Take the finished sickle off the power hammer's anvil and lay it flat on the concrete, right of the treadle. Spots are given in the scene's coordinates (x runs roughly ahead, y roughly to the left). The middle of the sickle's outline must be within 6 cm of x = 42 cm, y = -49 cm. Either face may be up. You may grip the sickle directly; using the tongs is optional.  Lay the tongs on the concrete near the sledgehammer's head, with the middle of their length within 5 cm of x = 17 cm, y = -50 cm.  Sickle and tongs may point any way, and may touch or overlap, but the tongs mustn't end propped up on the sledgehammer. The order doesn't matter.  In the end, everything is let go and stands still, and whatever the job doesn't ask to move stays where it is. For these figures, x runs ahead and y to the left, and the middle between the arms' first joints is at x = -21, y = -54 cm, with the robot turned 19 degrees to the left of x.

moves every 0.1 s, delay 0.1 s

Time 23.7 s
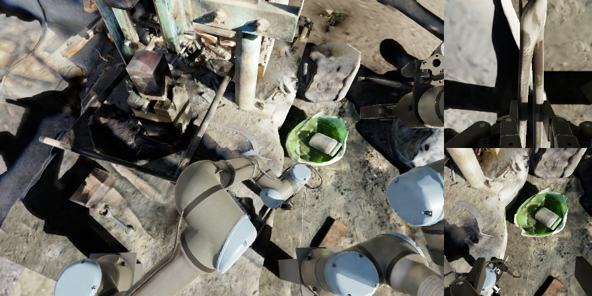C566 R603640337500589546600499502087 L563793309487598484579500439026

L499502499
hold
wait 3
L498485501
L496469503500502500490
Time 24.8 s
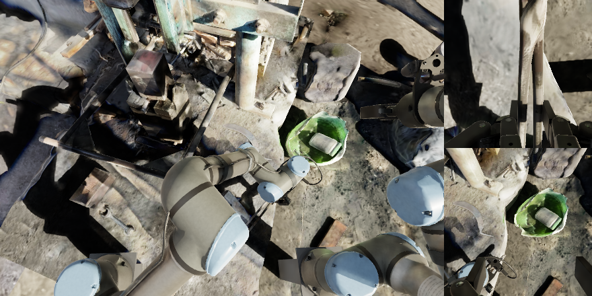C566 R603640337500589546600499502087 L554778315485598486570500429026

L460454531500519500490
L459455532500520500490
L460455532500519500490
L459454531501519500490
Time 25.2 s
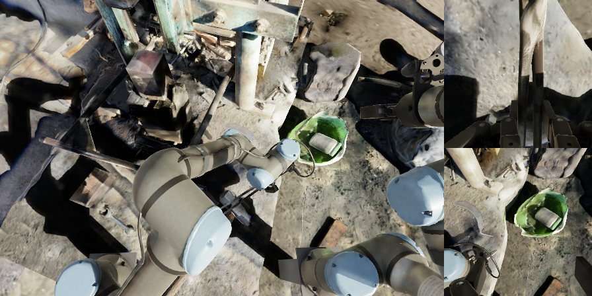C566 R603640337500589546600499502087 L540762327482598489550500414026

L459454531501519500490
L459455531500519500490
L474471520500512500490
L489486508500505500490
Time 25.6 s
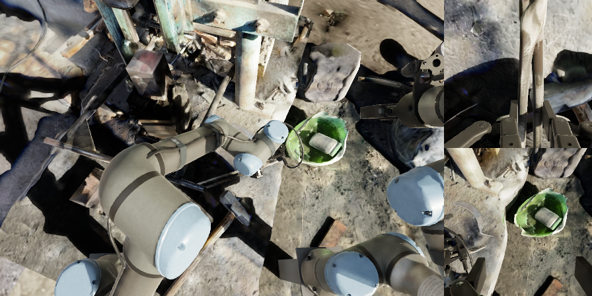C566 R603640337500589546600499502087 L526747338480598494530500405026

hold
L501498500
L501498501
L501498501
L500498501
hold
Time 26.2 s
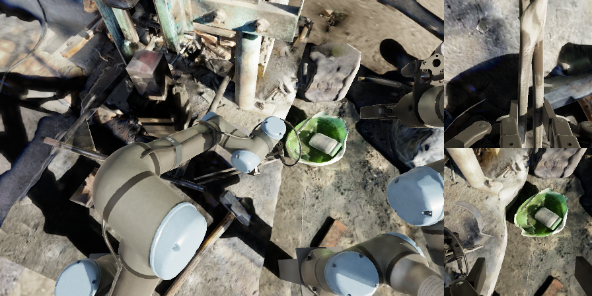C566 R603640337500589546600499502087 L526747337480598494530500405026

hold
hold
hold
L501514502500502500490
L504547505500508500490
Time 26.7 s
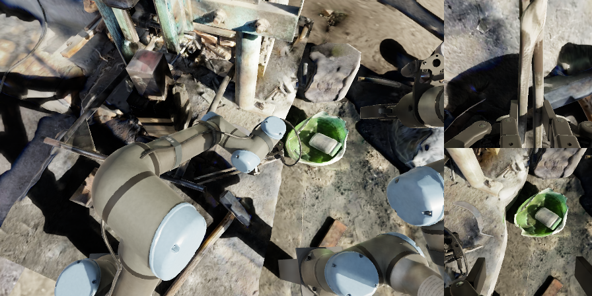C566 R603640337500589546600499502087 L526747338480598494529500404026

L504588506500515500490
L501613501499519500490
L497610495499518501490
L495579493499513501490
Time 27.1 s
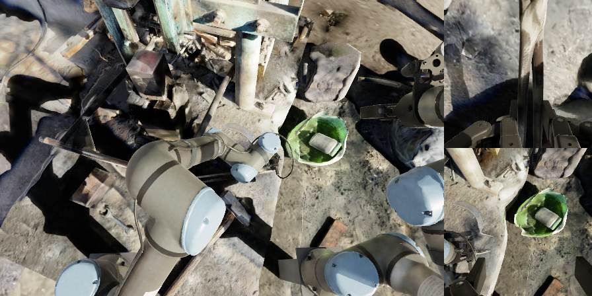C566 R603640337500589546600499502087 L527781339480598498509500400026

L496539494500506501490
L498511498
L499502499
L500502499
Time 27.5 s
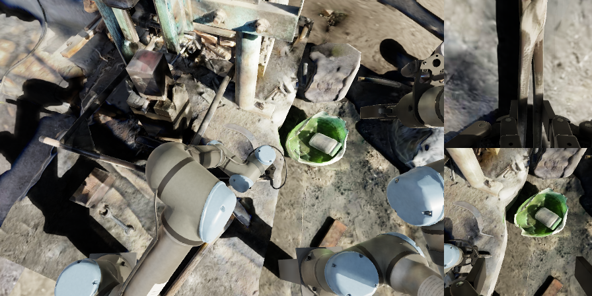C566 R603640337500589546600499502087 L526791338479598499504500400026

L500502499
L500502499
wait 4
L500501500
L500502500
L500502500
L500502500
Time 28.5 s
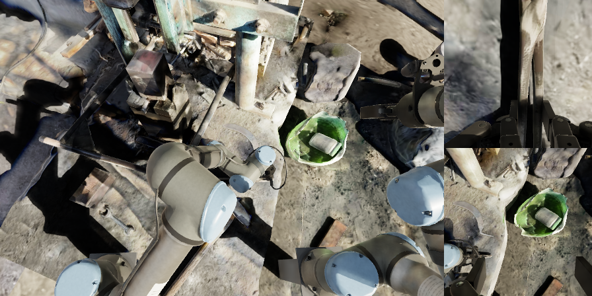C566 R603640337500589546600499502087 L526792338479598499504500400026

L500502500
L501502500
L501502500
L500502500
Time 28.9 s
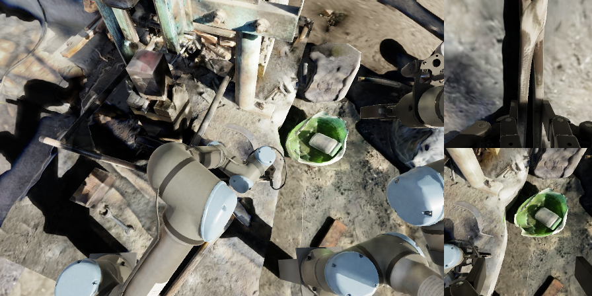C566 R603640337500589546600499502087 L526792338479598499504500400026

L500502500
L500502500
L500502500
L500502500
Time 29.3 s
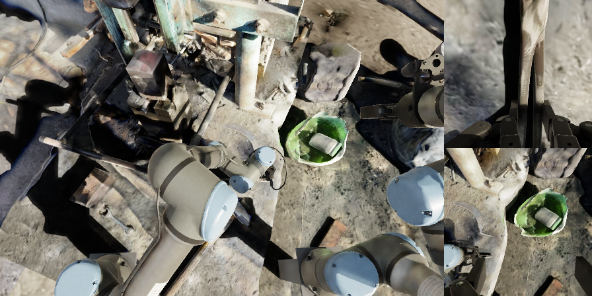C566 R603640337500589546600499502087 L526793338479598499504500400026

L500502500
L500502500
L500502500
L500502500
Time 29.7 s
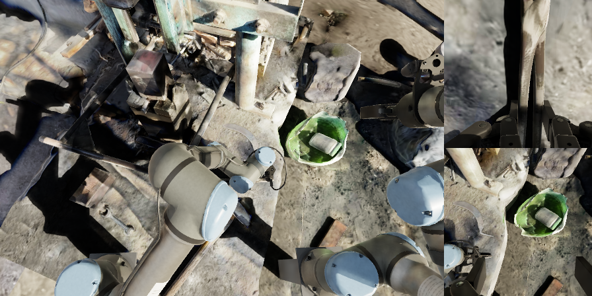C566 R603640337500589546600499502087 L526793338479598499504500400026

L500500500
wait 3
L501500500500500500520
L501500501500500500520
L500500501500500500520
L499500500500500500514
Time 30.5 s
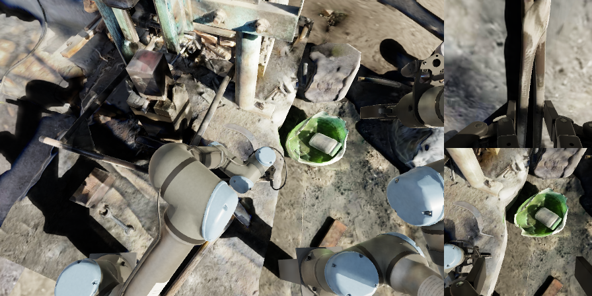C566 R603640337500589546600499502087 L527793338479598499504500400043

hold
hold
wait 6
L501484500
L501469500
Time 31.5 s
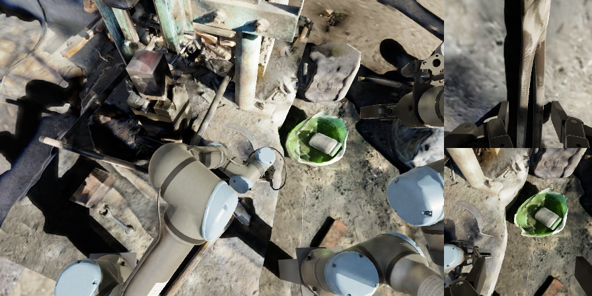C566 R603640337500589546600499502087 L526793338479598499504500400046

L502453499
L504451499
L507447498
L509445497
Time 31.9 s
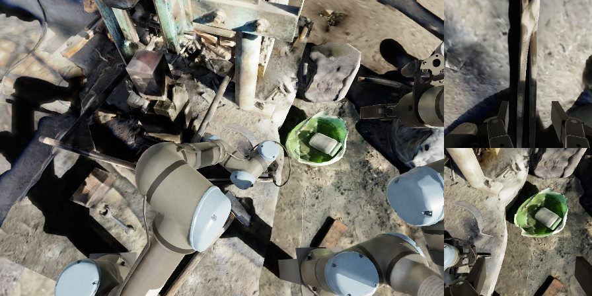C566 R603640337500589546600499502087 L527776337479598499504500400046

L511443497
L511443498
L511443498
L511443498
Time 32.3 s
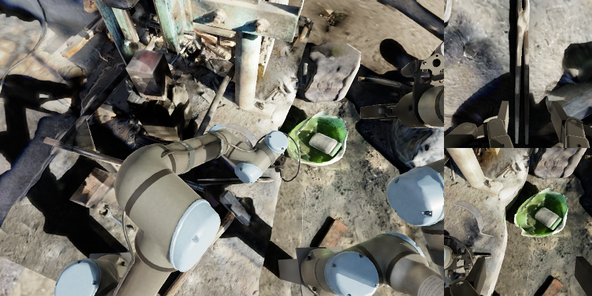C566 R603640337500589546600499502087 L530755336479598499504500400046

L507463498
L504484499
hold
hold
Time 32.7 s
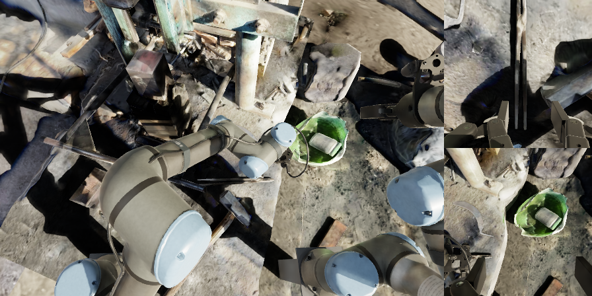C566 R603640337500589546600499502087 L532746336479598499504500400046

hold
hold
hold
hold
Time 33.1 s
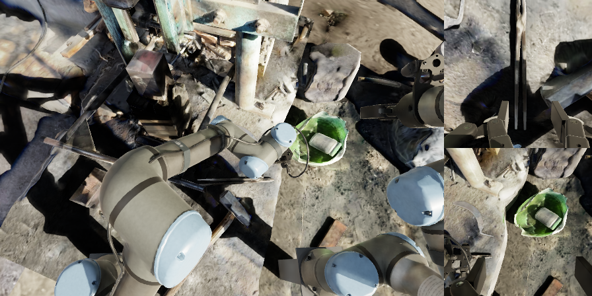C566 R603640337500589546600499502087 L532746336479598499504500400046

hold
hold
hold
hold
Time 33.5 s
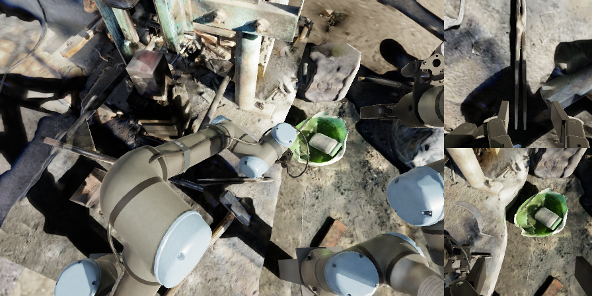C566 R603640337500589546600499502087 L532746336479598499504500400046

hold
hold
hold
hold
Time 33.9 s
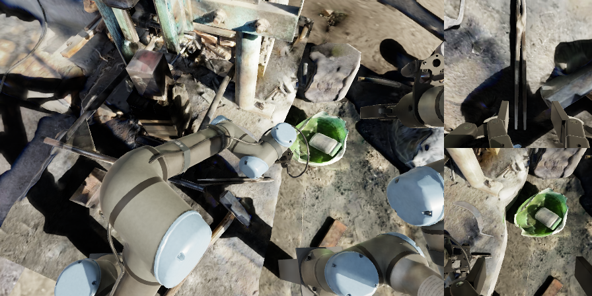C566 R603640337500589546600499502087 L532746336479598499504500400046

done
